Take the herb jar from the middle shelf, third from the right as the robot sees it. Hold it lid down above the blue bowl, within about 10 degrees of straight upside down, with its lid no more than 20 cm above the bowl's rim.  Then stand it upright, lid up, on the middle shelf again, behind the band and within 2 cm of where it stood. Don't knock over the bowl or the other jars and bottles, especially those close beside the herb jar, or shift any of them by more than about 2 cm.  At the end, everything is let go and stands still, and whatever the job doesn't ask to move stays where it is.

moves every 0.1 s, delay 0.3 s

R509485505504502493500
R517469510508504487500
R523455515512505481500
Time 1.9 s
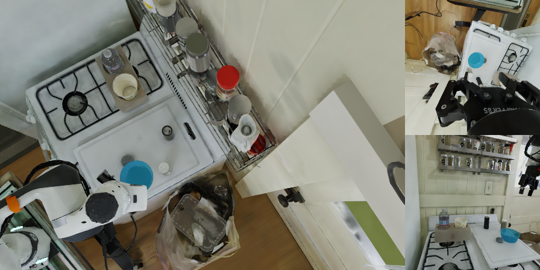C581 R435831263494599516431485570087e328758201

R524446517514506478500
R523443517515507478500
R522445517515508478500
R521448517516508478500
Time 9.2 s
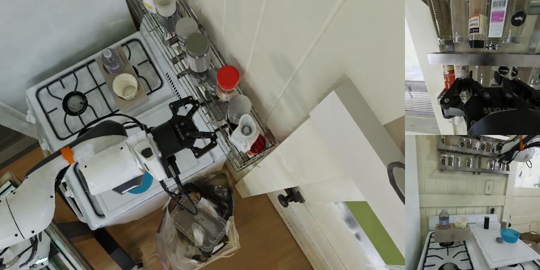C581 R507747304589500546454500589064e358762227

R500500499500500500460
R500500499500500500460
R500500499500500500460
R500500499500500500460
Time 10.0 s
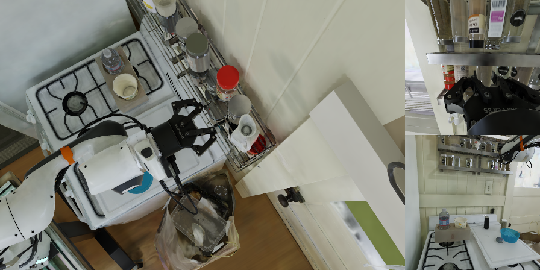C581 R507747304589500546454500589044e358762227

R501489500
R502477502
R501478502
R500481503
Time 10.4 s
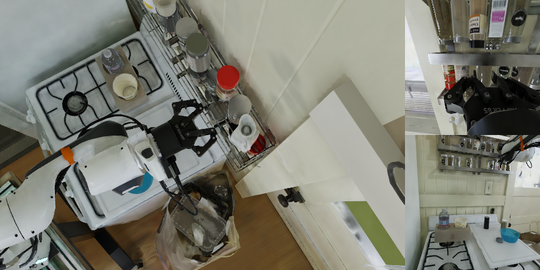C581 R507747304589500546454500589044e358762226

R500490503
R500495503
R500497503
R500497503
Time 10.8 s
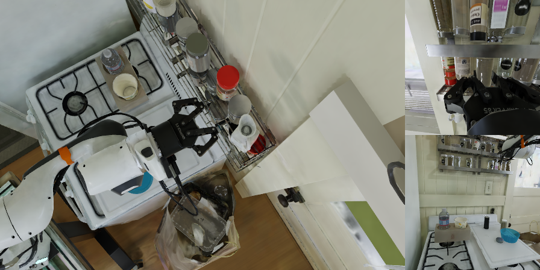C581 R508742304589500546454500589044e358762226

R500497503
R500497502
R500497501
hold
hold
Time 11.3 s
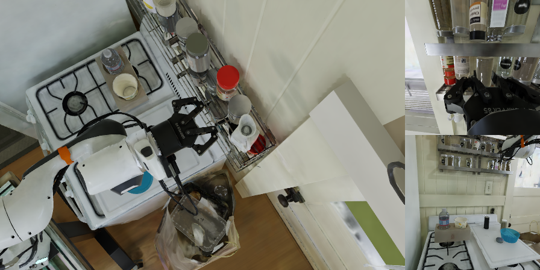C581 R508742304589500546454500589044e358762226

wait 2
R488500494
R474500487
R461500480
R450502474
R448504475
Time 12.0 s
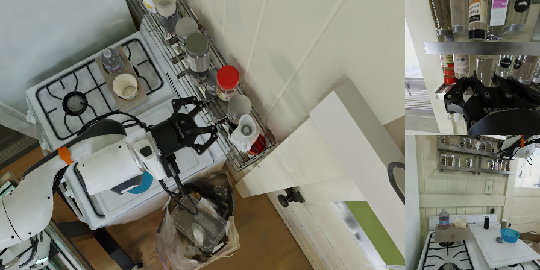C581 R507741304589500546454500589044e356761225

R448510475501500508490
R450513474503500515490
R452520474504501521490
R453527475505501524490
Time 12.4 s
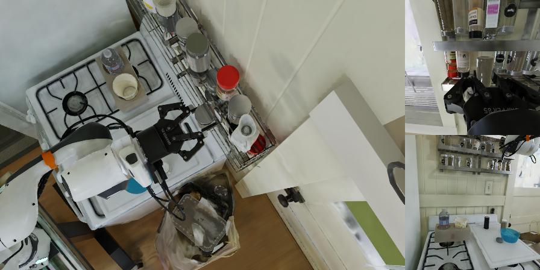C581 R497740299588501547453497588044e347759221

R455534477507502526490
R458539479508502527490
R462541481509502528490
R464541483509503528490
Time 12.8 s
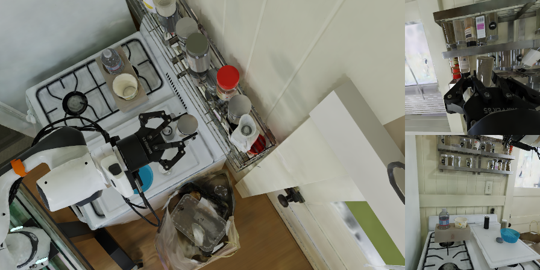C581 R488743295587516547455485588044e336757217

R467541485510503527490
R468540486510503527490
R469540488510504527490
R470540488510504527490
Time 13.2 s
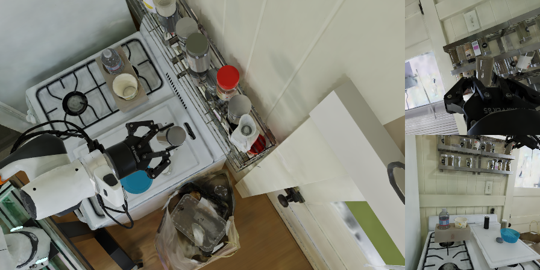C581 R478754291580539547466465587044e326757213

R471539489510504526490
R472538489510504526490
R473538490511505526490
R474537491511506526490
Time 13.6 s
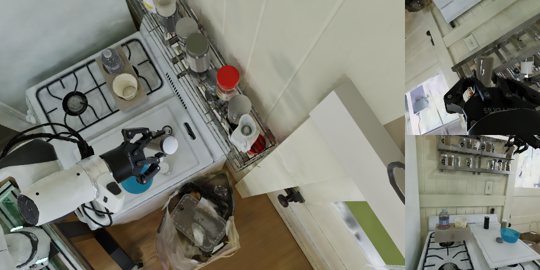C581 R471765288568556547481451585044e322758212

R474536492512506526490
R474536493512506526490e498501490
R475535494513506526490
R476535496513506526490
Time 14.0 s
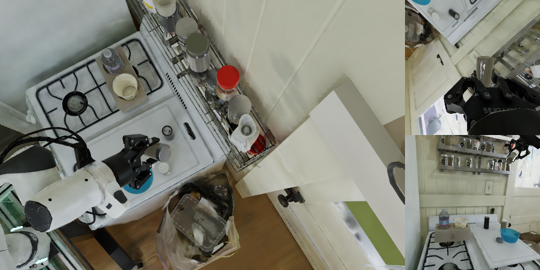C581 R465776286555569548501442582044e321758211

R476535499515507525490
R477535501515507525490
R478536503516507525490
R478535503517507524490
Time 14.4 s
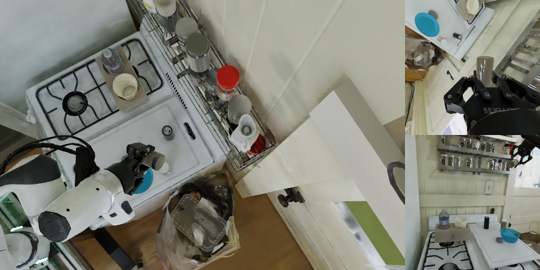C581 R461785283542576550520439576044e322758210

R479535503519507524490
R479534503520507523490
R479533502520507523490
R479533502520507523490
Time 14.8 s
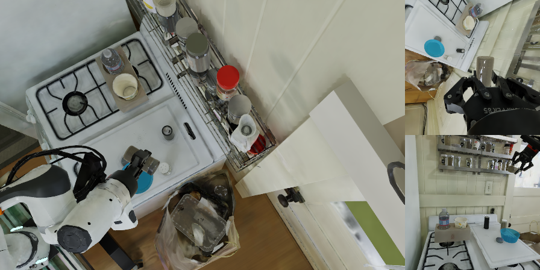C581 R456796281527578556541438566044e323758210

R479532503521507522490
R479531504522507522490
R479531503522506522490
R480531503522506522490
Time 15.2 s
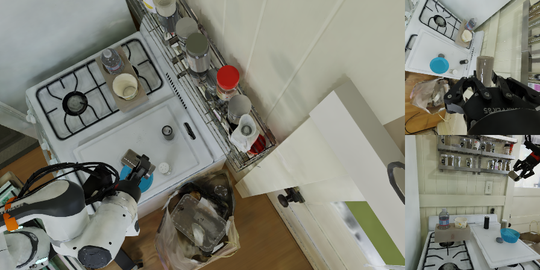C581 R451807280513572568562440551044e325758208

R481530503522506522490
R482530503522505522490
R483529503522505522490
R484529502522505521490
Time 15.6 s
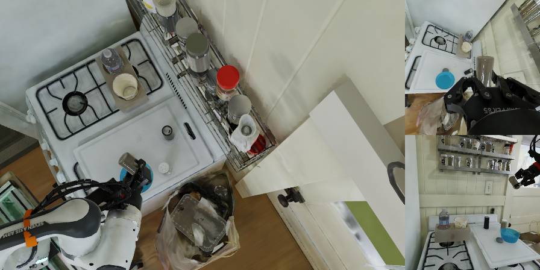C581 R446817279503560580577448537044e327757207

R486529502522505520490
R486529502523504520490
R487529502523504520490
R489529501522504520490
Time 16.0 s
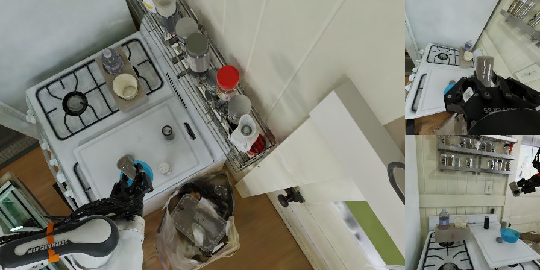C581 R442826279495547588588461526044e332757207

R493519502517504513490
R495517502515504512490
R495513502515504511490
R495512501515504511490
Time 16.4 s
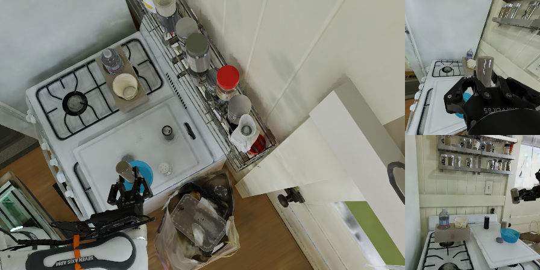C581 R438836278488527596596480518044e341758209

R497510500512504508490
R499509500511504506490
R499507500510504505490
R499505500510504505490
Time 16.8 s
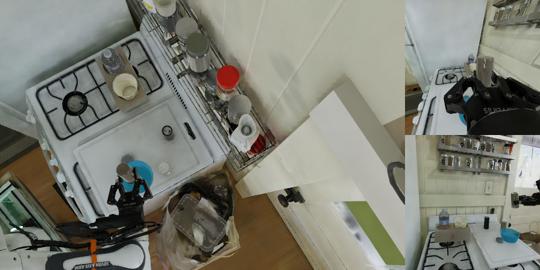C581 R436841278485516598598490516044e349759211

R499506499510505505490
R499506498509505505490
R499507498509505505490
R500505498508505504490
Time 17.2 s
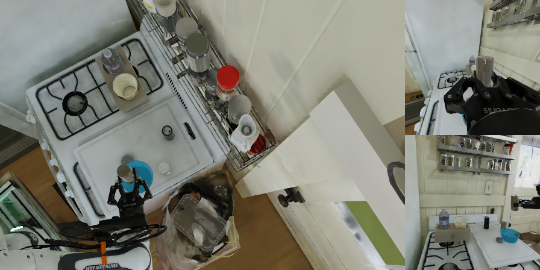C581 R435844278484509598599496516044e354760212

R501502499507505502490
R502499499506505500490
R502497499505505499490
R502496499505505499490
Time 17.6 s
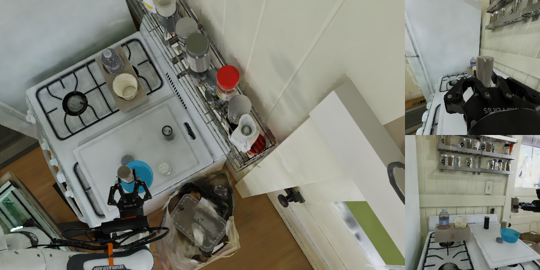C581 R434846278484504599599502516044e358761213

R503496499504505499490
R503496499504505499490
R503496499504505498490
R503496499504505498490
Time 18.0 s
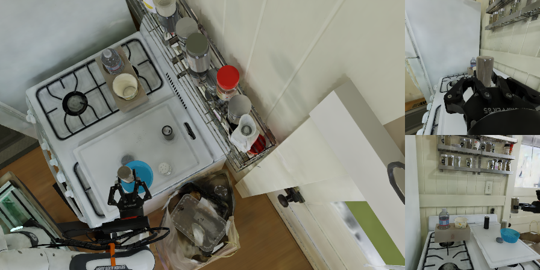C581 R434846278484503599599502516044e359761213

R503496499504505498490
R503496499504505499490
R503496499504505499490
R501497499503504499490
R500498500503504499490
R499498500503504499490
R499498500503504499490
R499498500503503499490
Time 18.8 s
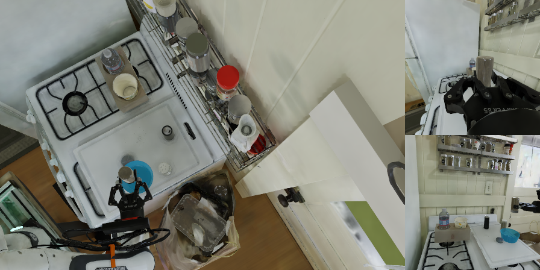C581 R435846278485502599599501515044e359761213

R499498500503503499490
R499498500502503499490
R499498500502503499490
R499498500502503499490
R499498500502503499490
R500496500498503492490
R501493501495503484490
R503488502491503478490
R503483503487502475490
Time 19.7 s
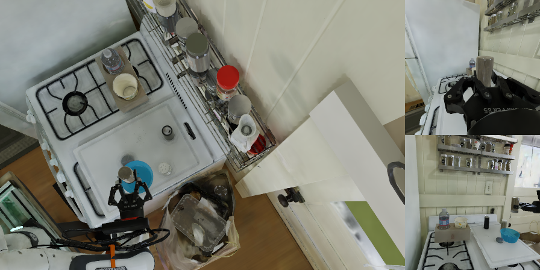C581 R435846278486502599599500514044e358761213

R501478504485501474490
R501474504484501473490
R503470504484501473490
R504468504484501473490
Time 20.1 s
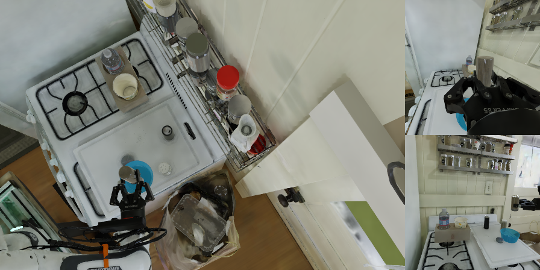C581 R437843278489511599598483513044e352759212

R506465504484501472490
R509463504484501472490
R512461504485501472490
R514459504485501472490
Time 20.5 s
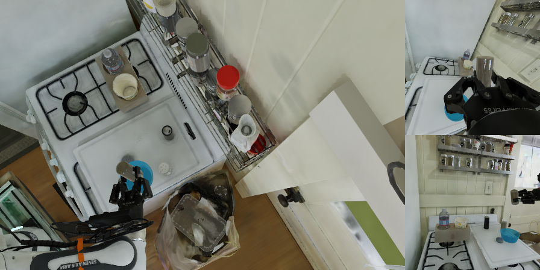C581 R440833279495528596589458517044e338757208

R516458504485501473490
R518456505485501473490
R519454505485501472490
R521453505485501472490
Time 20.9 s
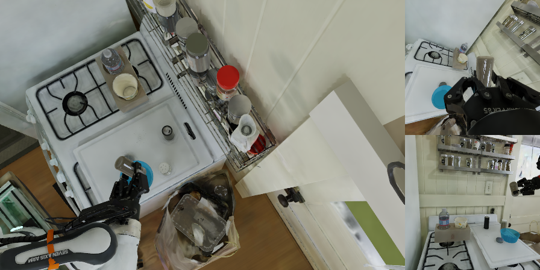C581 R443822280503540592577441523044e328758205

R522452505485501472490
R523452505485501472490
R524452505485501472490
R525451505485500472490
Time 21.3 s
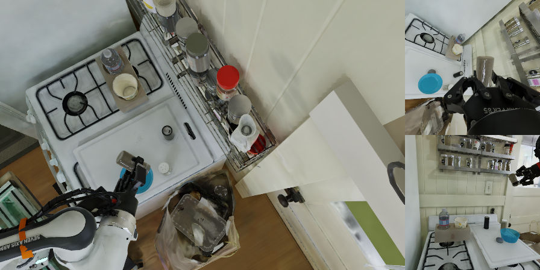C581 R449807282517551584558426534044e321758205

R526451505485500472490
R527451505485500472490
R528451505486501472490
R528452505486501472490
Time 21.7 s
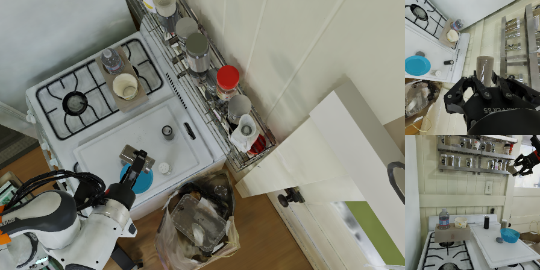C581 R454794284529556578540419543044e318759205

R529453505485501472490
R530454505485500472490
R532456506485500472490
R533457507485500472490
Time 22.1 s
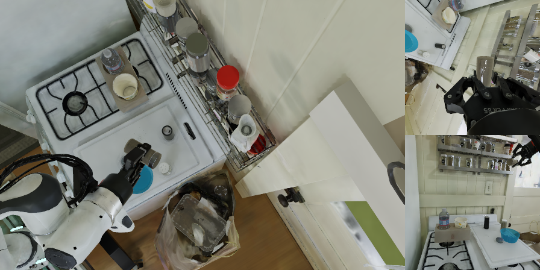C581 R460779286546556569516418556044e318759207

R533459507485500472490
R532459508485500472490
R532460508485500472490
R531461508485500472490
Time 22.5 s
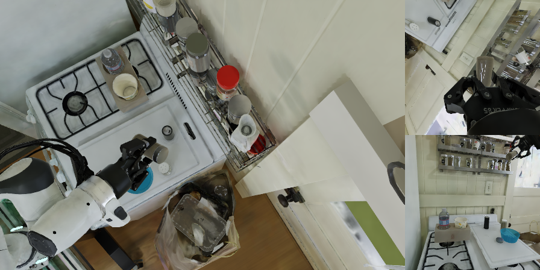C581 R467767287559552562496426567044e319758210

R530464509485500471490
R529465509485500471490
R528468509485500471490
R527469509485500471490
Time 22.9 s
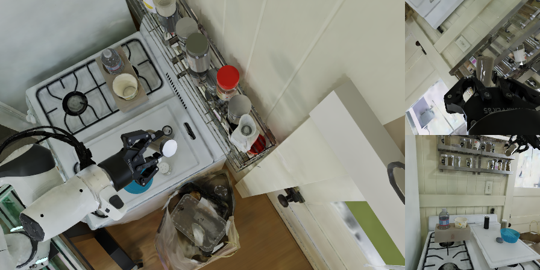C581 R474757289572543555478439576044e323758212

R526472509485500471490
R525473510485499471490
R523476510486499473490
R521478512486499474490
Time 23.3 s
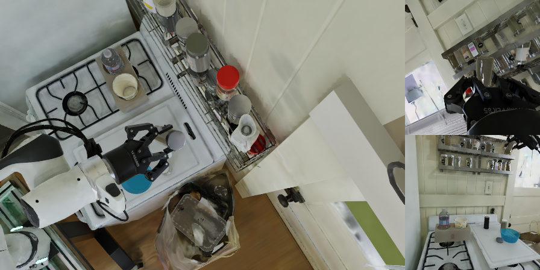C581 R480750291580532550466455583044e326757214

R519480512488499476490
R517482511489499478490
R513484509492500483490
R511486509493500485490
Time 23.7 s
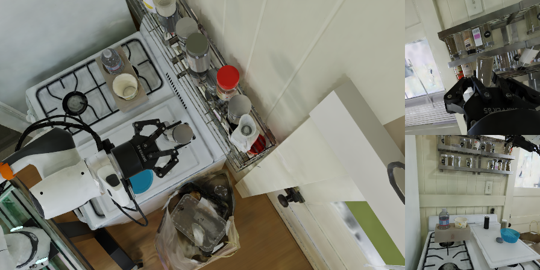C581 R486746292586518547458475587044e332757216

R510486509493500486490
R507486508494499488490
R507488508495499488490
R507488508495500489490
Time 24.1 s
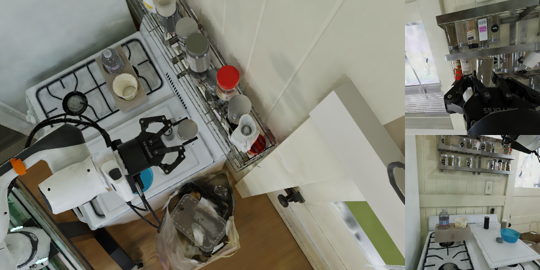C581 R490745294588510546455487588044e338757217

R506489508496500490490
R505489509496500491490
R503489508497499492490
R501489507498500493490
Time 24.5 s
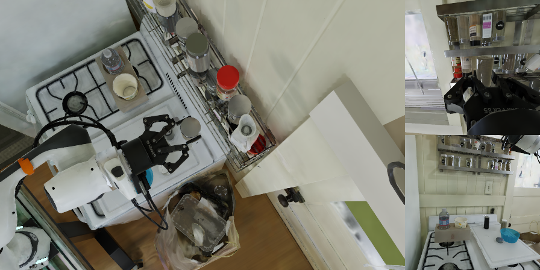C581 R492744294589505546454495589044e341757217

R500490506499500495490
R499490506500500495490
R499490505500500495490
R500490504500500496490
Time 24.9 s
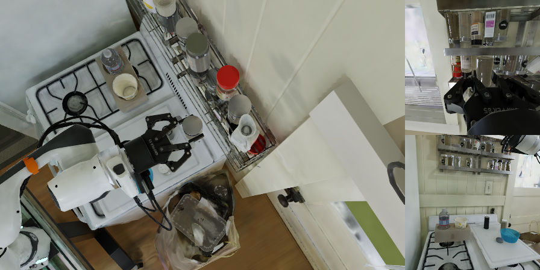C581 R493744295589504546454498589044e343758217

R500490504500500496490
R500491505500500496490
R500491505500500496490
R500491505500500496490
R500491504500500496490
R500491504500500496490
R500492505500500496490
R500493505500500496490
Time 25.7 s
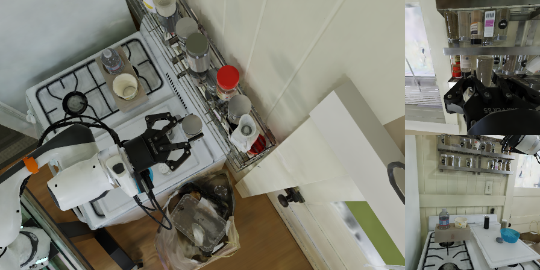C581 R493743295589503546454498589044e343758217

R499494504500500497490
R499494504499500497490
R499494504499500497490
R499494504499500497490
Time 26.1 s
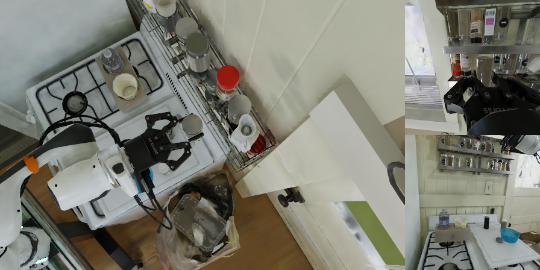C581 R493743295589502546454498589044e343758218

R500494503
R500495502
R500495502
R500495502
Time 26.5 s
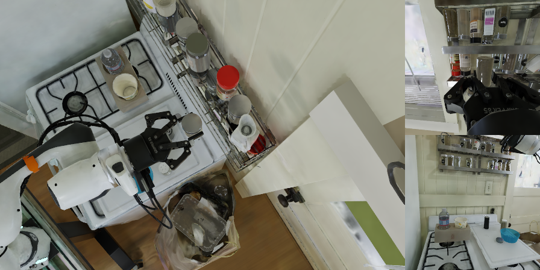C581 R493742296589502546454499589044e343758218

R500495502
R500495502
R500495502
R500495502
R501497501
R501498500
hold
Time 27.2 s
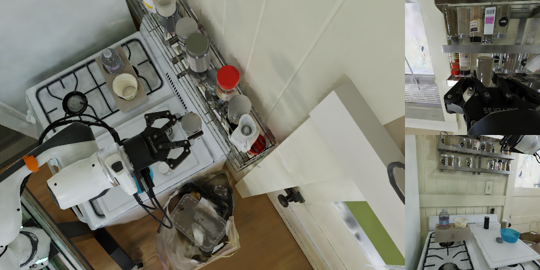C581 R492742296589501546454500589044e343758218

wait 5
R514500507
R527500514
R529501515
R535501521
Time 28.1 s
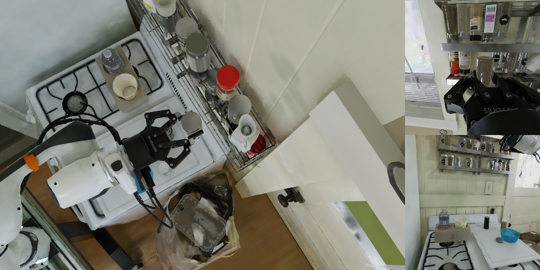C581 R493741296589500546454500589044e345758219

R538500524
R532499521
R526499516
R516501510501499502490
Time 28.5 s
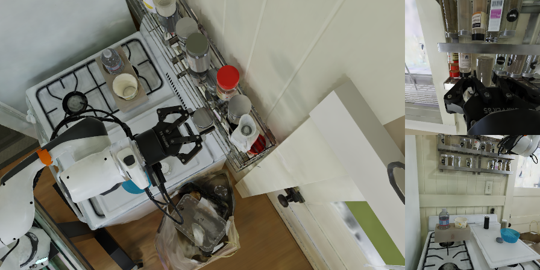C581 R500741300589500545455502589044e350759223

R508501507501498503490
R502506505501498503490
R500511504501499503490
R499515503501499503490
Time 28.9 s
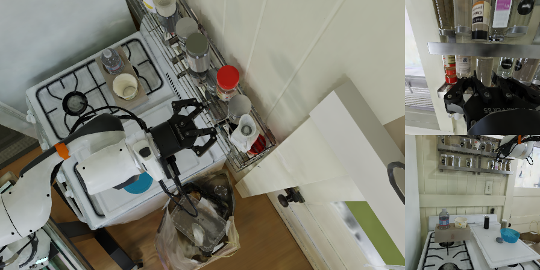C581 R508742303589498545455502589044e358762227

R497517504501499503490
R496515503
R495513502
R494510501501499502515
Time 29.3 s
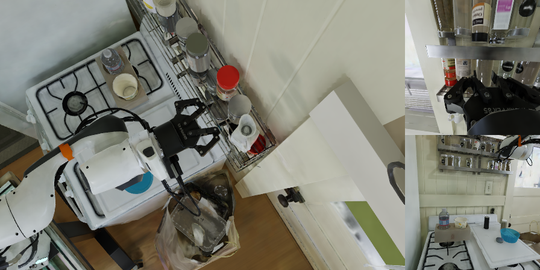C581 R509744304589499545455502589044e359762227

R493507501501499502515
R493506501501499501515
R493506501501499501510
R494507502
